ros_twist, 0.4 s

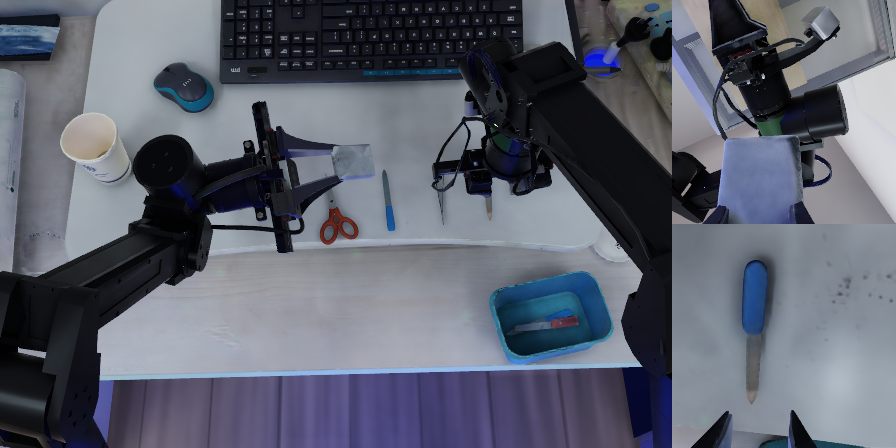R 404 -144 48, 4 0 -100, 6 -100 0, 29. L 387 48 165, 14 -99 5, 93 15 32, 29. Camera 2 1 864, 41 7 -91, -1 -100 -8

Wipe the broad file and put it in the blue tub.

right_twist: {linear: {x: 0.024, y: 0.012, z: -0.003}, angular: {x: 0.01, y: 0.00, z: -0.21}}
right_gripper: {position: 0.030}
left_twist: {linear: {x: 0.000, y: 0.000, z: 0.000}, angular: {x: 0.00, y: 0.00, z: 0.00}}
left_gripper: {position: 0.000}
